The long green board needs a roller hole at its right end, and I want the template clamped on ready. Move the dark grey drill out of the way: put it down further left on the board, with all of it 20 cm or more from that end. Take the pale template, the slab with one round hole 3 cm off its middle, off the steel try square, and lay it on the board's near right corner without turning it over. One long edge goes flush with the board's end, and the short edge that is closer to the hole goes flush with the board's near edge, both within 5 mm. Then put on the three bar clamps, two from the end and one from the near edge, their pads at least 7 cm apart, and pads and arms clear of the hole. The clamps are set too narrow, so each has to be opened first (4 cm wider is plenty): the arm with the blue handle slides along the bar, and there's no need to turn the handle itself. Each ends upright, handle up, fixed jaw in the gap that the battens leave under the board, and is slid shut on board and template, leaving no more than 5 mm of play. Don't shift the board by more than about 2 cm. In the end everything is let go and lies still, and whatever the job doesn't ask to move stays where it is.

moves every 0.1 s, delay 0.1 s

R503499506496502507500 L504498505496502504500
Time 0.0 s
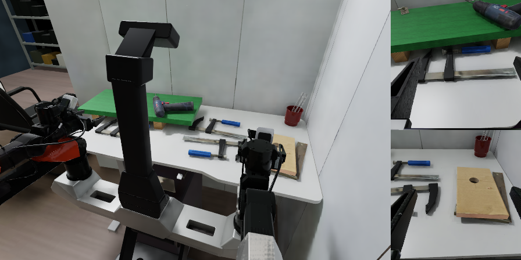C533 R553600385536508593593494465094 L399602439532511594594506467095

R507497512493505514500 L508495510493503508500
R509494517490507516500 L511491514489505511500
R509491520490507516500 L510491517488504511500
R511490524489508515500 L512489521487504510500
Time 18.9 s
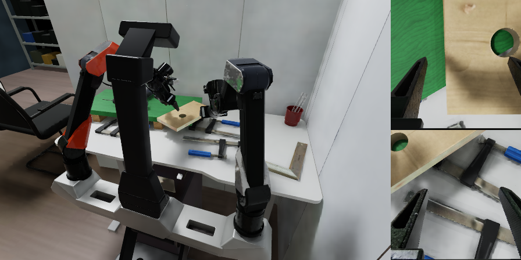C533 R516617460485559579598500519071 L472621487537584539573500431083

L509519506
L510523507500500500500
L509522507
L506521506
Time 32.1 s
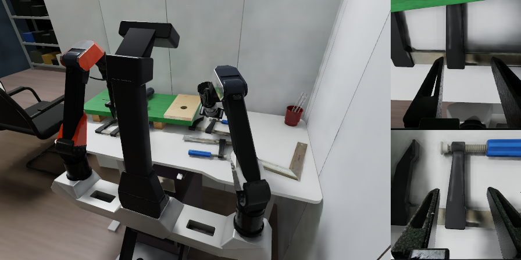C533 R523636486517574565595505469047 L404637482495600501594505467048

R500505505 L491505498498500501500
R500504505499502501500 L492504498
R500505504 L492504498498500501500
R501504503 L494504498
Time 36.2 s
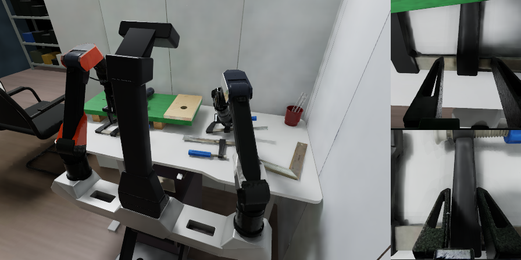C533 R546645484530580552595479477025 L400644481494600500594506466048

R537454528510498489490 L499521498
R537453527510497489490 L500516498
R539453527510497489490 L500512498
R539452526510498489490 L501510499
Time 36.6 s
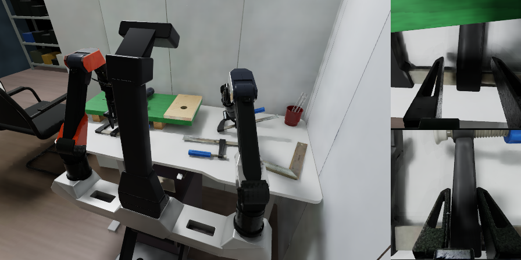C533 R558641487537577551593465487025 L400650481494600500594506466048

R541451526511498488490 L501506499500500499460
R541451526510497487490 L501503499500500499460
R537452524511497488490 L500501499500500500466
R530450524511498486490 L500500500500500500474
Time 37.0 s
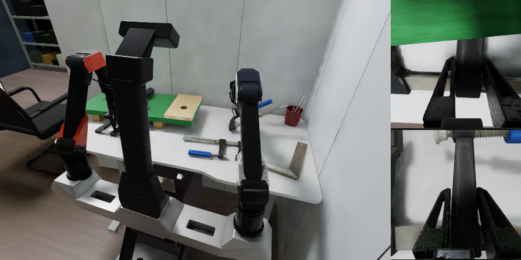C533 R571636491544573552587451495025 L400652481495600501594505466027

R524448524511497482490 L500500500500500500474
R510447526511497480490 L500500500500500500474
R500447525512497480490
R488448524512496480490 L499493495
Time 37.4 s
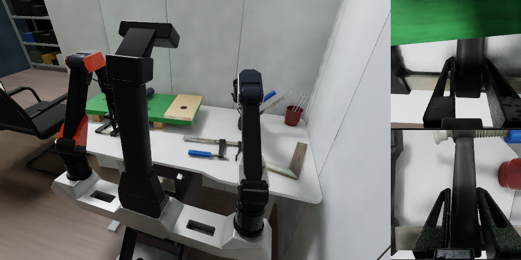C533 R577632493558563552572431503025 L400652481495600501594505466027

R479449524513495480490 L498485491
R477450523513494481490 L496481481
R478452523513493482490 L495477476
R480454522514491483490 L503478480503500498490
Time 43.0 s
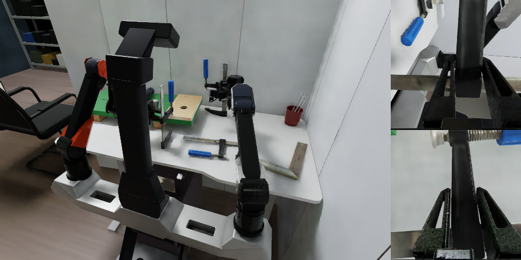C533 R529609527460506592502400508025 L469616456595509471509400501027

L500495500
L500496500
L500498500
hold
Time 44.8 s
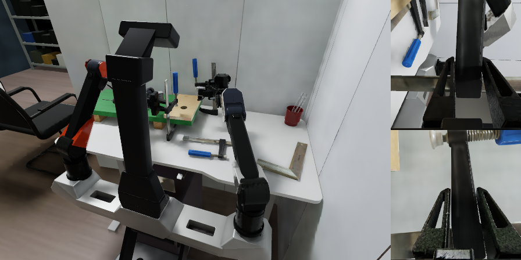C533 R513609531462505592501400506025 L473612472595506470505400496027

R501513490502499504490 L494523490503499501490
R508522488500499504490 L493531489500498503490
R508532489498499503490 L494539491497499504490
R508541491495500502490 L495545491494500504490
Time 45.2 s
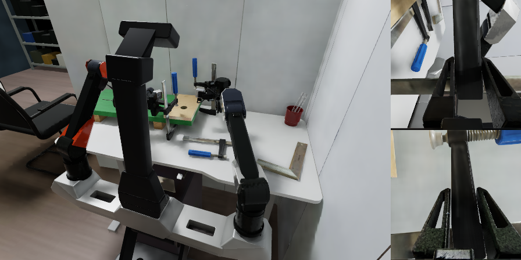C533 R514608528460494591506400496025 L472614470596506472502401485027

R505552494493500501490 L495548490493501504490
R504561497491500500490 L495550490492501504490
R503560499489500500490 L496539490492501504490
R502566499487501500490 L496529490492501505490
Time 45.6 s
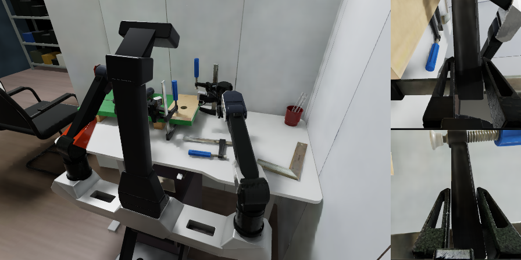C533 R515609526459488591507401490025 L472623470596505472501401485027

R503568499487501500490 L496522491492501505490
R503570499487501500490 L496522491492501504490
R502564499486501500490 L496522491492501504490
R503561498486501500490 L496522491492501505490
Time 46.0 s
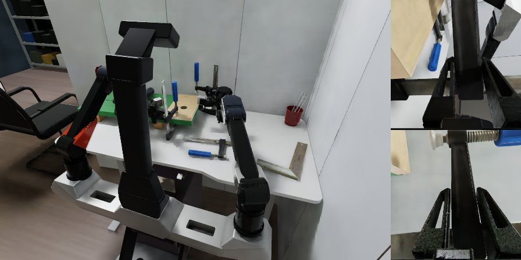C533 R515615526459487590507401489025 L472623470596505473501401484027

R503560498486501500490 L496522490492501505490
R503562498486501500490 L496522490492501505490
R503563498486501500490 L496522491492501504490
R503563498486501500490 L496522491492501504490
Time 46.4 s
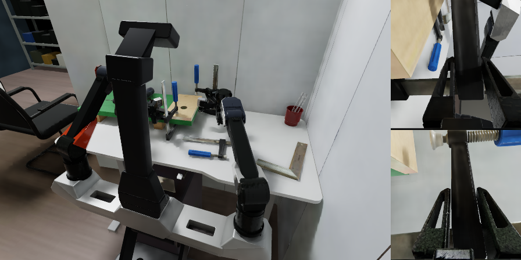C533 R515617526459487590507401489025 L472623470596506472501401484027

R504563498486501500490 L496522490492501505490
R504562498486501500490 L497522490492501505490
R504558498486501500490 L497522491492501505490
R504555498485501500490 L496522491492501504490
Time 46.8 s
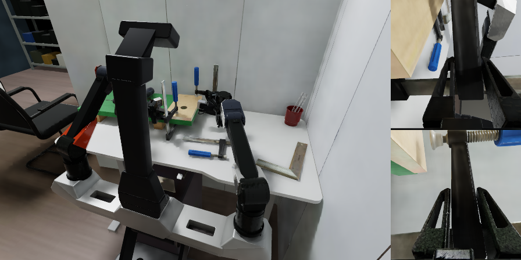C533 R515620526459487590507401489025 L472623470596506472501401484027

R504554498485501500490 L496522491492501504490
R504554498485501500490 L496522491492501505490
R504554498485501500490 L496522491491501505490
R504554498486501500490 L497522491491501505490
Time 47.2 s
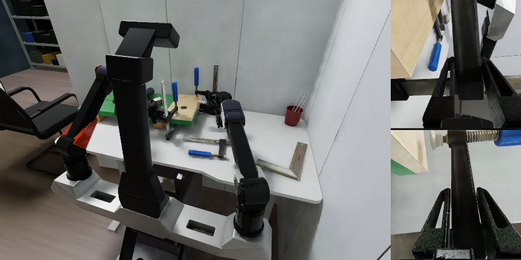C533 R515621526459488590507401490025 L472623470596506472501401484027

R504548498488501500490 L497522490491501504490
R504542498489501500490 L496522491491501504490
R504539498489501500490 L496523491491501505490
R504539498489501500490 L496522491492501505490
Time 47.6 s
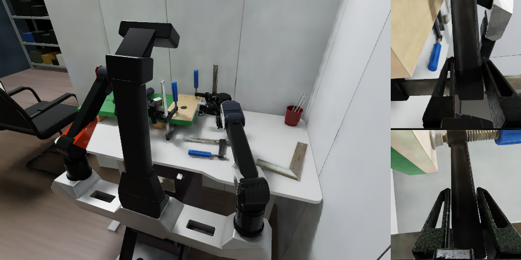C533 R515623526459489590507401491025 L471623470596505472501401484027

R504539498489501500490 L497522491492501505490
R504539498489501500490 L497522491491501505490
R504539498489501500490 L496522491491501505490
R504539498489501500490 L496522491491500505490
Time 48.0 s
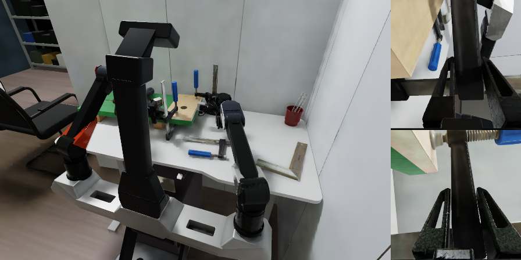C533 R515623526459489590507401491025 L471623470596506472501401484027

R502518499495501500530 L498510495496500502528
R500497501500500500530 L500497500500500500528
R499497501500500500524 L500499500499500500523
R499491500502499500506 L500503500497499501506
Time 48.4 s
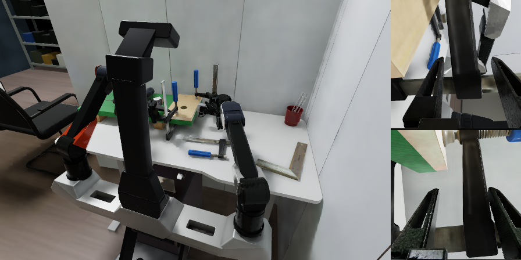C533 R516626526460492591507400495053 L472620470596504471498402480052

R500490490500499499500 L490508497495497503500
R502488481498500498500 L481508496495495505500
R503485474493505501492 L474499491495491506500
R503483472490510505492 L473489485495489507500
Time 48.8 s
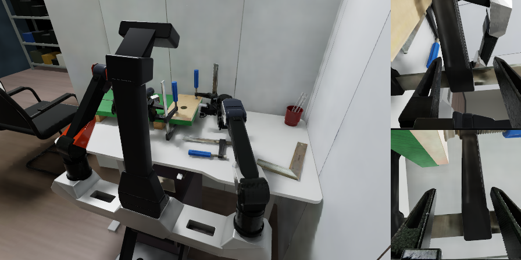C533 R519625521463498593507400500051 L466619469597506476501402481052

R499484475490510506495 L476483480496488507500
R493486480491508506500 L478479479496488507500
R492490485492507505500 L482482481496490506500
R494490484491508505500 L489492488497494504500
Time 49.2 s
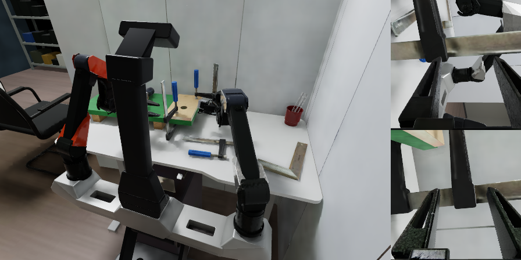C533 R521622513478509597517402513047 L458610463599512490510402481052

R495488481490511507500 L495503494496497502500
R495486479490512507500 L497511497494498503500
R493486478489511507500 L498514498494499503500
R494489478489511508500 L498514499494499503500
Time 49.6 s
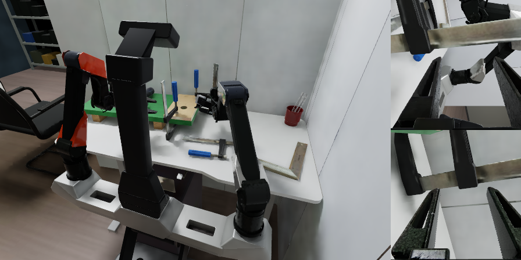C533 R523620506495524597531408524047 L457607462599512491510403480052

R495489478489511508500 L499513499494498503500
R495491478489511507500 L499510498495499503500
R495491478489512507500 L499507498497500502500
R495492479489512508500 L500503500
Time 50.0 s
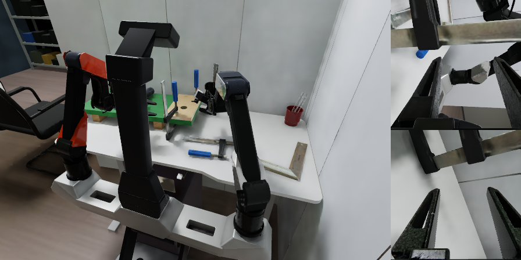C533 R525620497511541591547418532047 L457610461599514492513402484052

R495493479489511508500
R496492480489511507500
R497493480489511507500
R496494480489511507500
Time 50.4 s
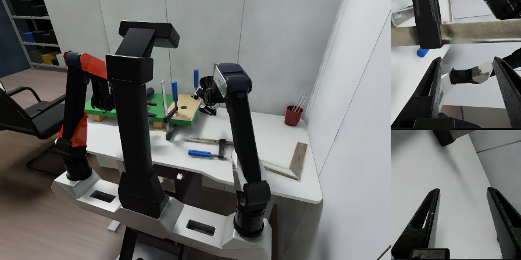C533 R526621488522559578562430535047 L457611461599514492513402485052

R497495480489512508500
R496496480489512508500
R496496480489511507500
R496497480489511507500
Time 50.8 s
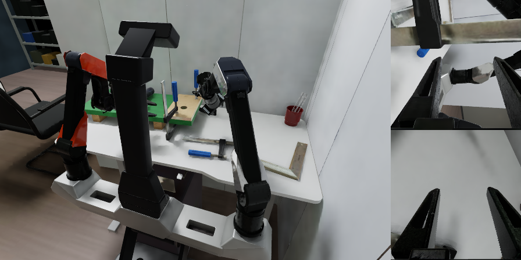C533 R527622479528574561576444533047 L457611461599514492513402484052

R497498480489512508500
R497501481488512508500
R498503481488511508500
R499504481488511508500
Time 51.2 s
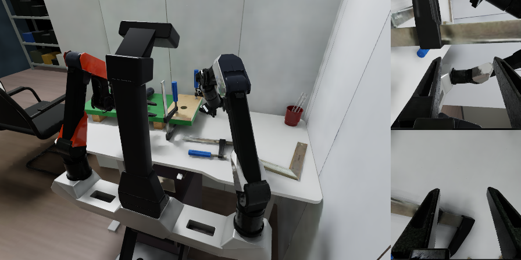C533 R528623470529586542587458525047 L457611461599514492513402484052

R499505481488512508500
R501506481488513508500
R500508481488512508500
R501509481488512508500
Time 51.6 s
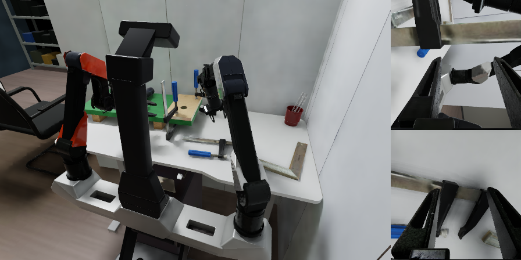C533 R529626461525595520595472514047 L457611461599514492513402484052

R501510482488513508500
R501512482488513508500
R501514482488513509500
R501514483488512508500
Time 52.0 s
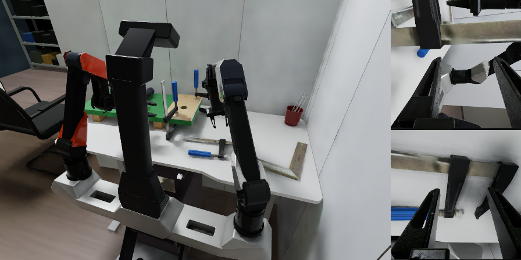C533 R529632452516599499599484499047 L457611461599514492513402484052

R502512486490510506500
R500509489493507505500
R499504494496504504500
R499503495497503503500
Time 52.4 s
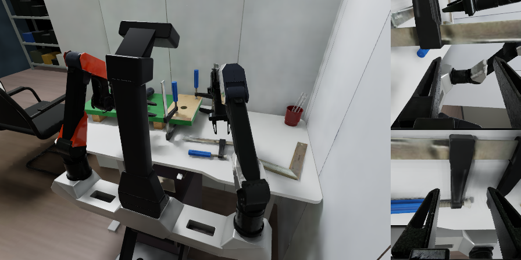C533 R530636447508599486599490489047 L457611461599514492513402484052

R498504495497504503500
R498504494496504503500
R499504494496503503500
R499504495497503503500
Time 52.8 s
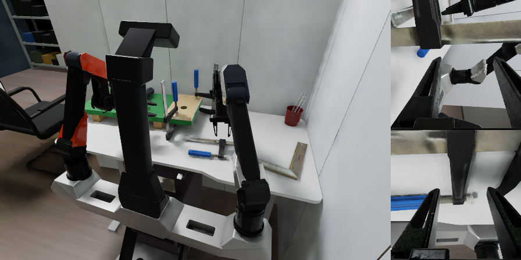C533 R530638445504598480598492484047 L457611461599514492513402484052

R498504495497504503500
R498503496497503503500
R498501498
R498500501
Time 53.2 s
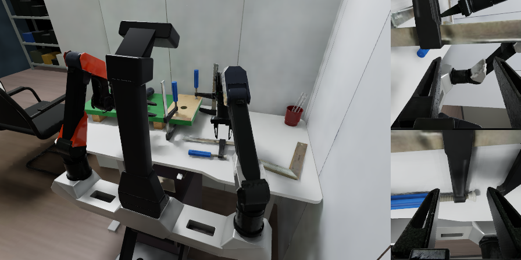C533 R531639443501597476598494479047 L457611461599514492513402484052

R497498502
R497498501
R497499501
R498498501
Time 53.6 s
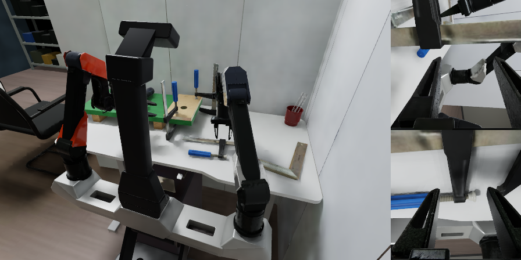C533 R531639443500597476598495479047 L457611461599514492513402484053

R498499501
R498499501
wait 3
R499509499500499500500
R499519499
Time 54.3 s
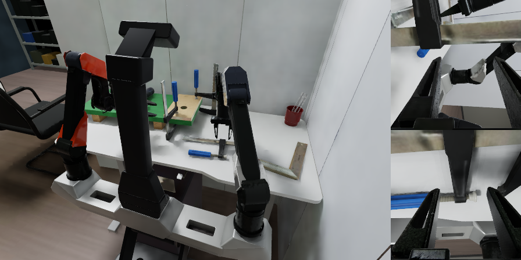C533 R530639444500597477598495479047 L457611461599514492513402484053

R499526497500498500500
R499529497
R500524496
R500518497
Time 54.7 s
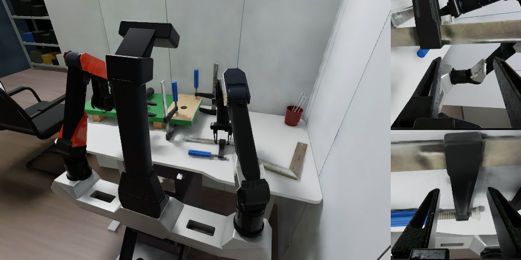C533 R530649444500598478598496481047 L457611461599514492513402484053

R500509498499500499460
R500504499499500499460
R499502499499500500468
R500502499500500500476
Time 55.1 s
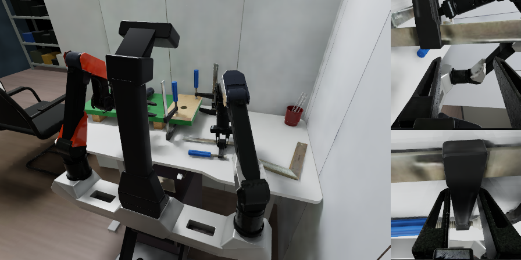C533 R530651444500597477598495481025 L457611461599514492513402484053

R500502499500500499476
R500502499499500499476
hold
hold
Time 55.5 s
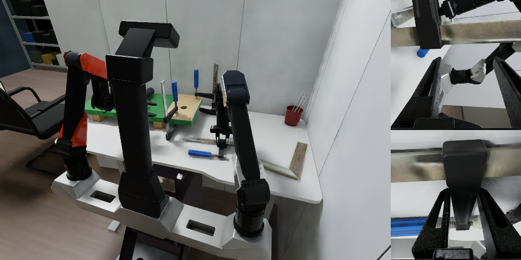C533 R530651444500597477598495481025 L457611461599514492513402484053

R505495498
R510487497
R516479497501502500490
R521472497501505500490
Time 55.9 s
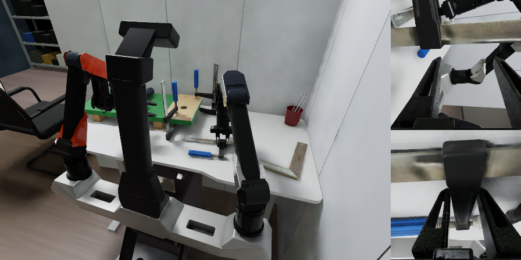C533 R531651443500597476598495482025 L457611461599514492513402484053

R523470503505512501490
R521470511510517502490
R518475514512519502490
R517477512510519502490
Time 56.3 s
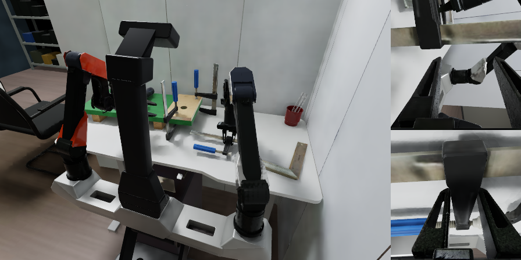C533 R538646445494598482593499462025 L457611461599514492513402484053

R516478510509519502490
R516478512510519502490
R517477513511518501490
R517477513512519502490
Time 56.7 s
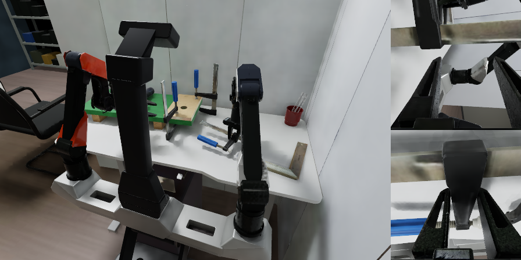C533 R543643448489599492580504440025 L457611461599514492513402484053

R517477513512519502490
R517477513511519502490
R516476514511518501490
R516476516512518501490
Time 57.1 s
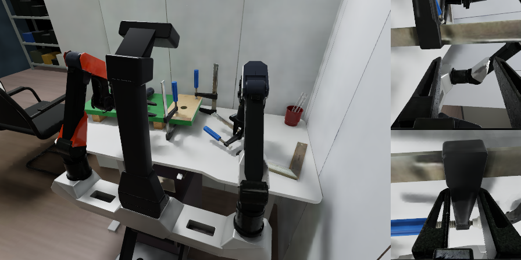C533 R548641451486599504560512421025 L457611461599514492513402484053

R515476518513518501490
R515475520513519501490
R514475523513518501490
R513474526513518501490
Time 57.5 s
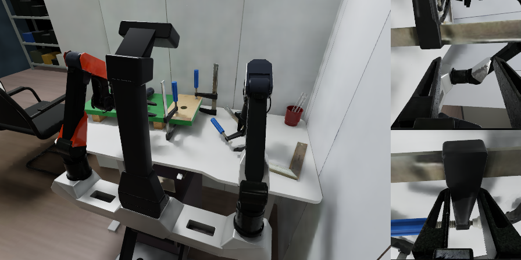C533 R553639456488598516537520409025 L457611461599514492513402484053

R513474530514518501490
R513473532514518501490
R513473534514518500490
R514474534514518500490
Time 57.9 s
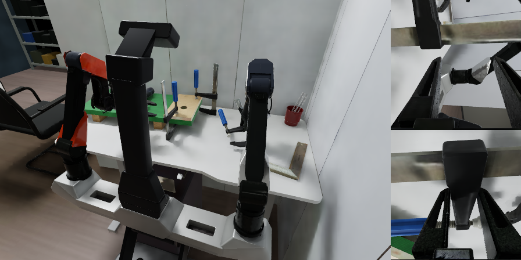C533 R556637464491596528511528405025 L457611462599514492513402484053

R513473534514517500490
R513472534515517500490
R513470535515518499490
R512469536515517499490
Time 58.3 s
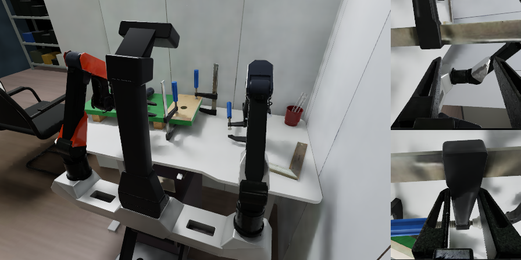C533 R560636473499593537485536408025 L457611462599514492513402484053

R511468537516517499490
R510467538517517500490
R510466537516517499490
R511465537516517499490
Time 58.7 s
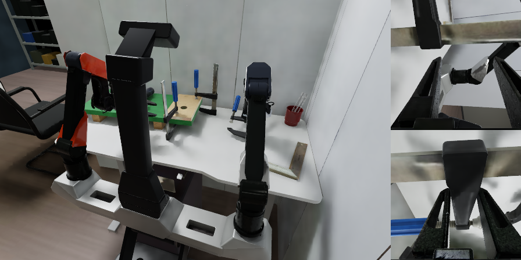C533 R564635482509590543462543418025 L457611462599514492513402484053

R509463535518516497490
R506461533520515496490
R499457525522511493490
R495455519524507489490
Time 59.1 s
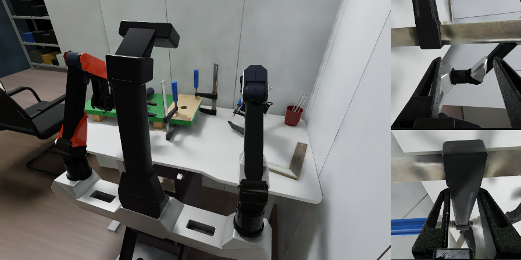C533 R566634490523582552448555435025 L457611462599514492513402484053

R489453508524503487490
R486449505526500486490
R485448503526499485490
R484448504526499485490
